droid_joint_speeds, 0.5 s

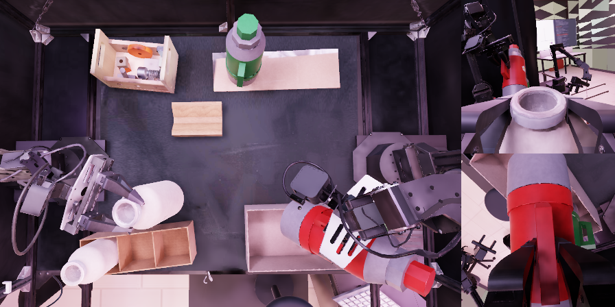R joints 14 -13 -2 16 101 53, -120 -198 325, -29 -1 -96, 76 -61 -22, 15. L joints 6 -54 64 66 -35 -58, -88 182 340, -44 -89 12, -90 42 -12, 47. Camera -13 -3 857, 7 0 -100, -2 -100 0

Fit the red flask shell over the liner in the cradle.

[0.06, -0.08, 0.06, -0.14, -0.09, -0.10, 1.00, 0.02, 0.04, 0.00, -0.17, 0.19, 0.19, 0.96]
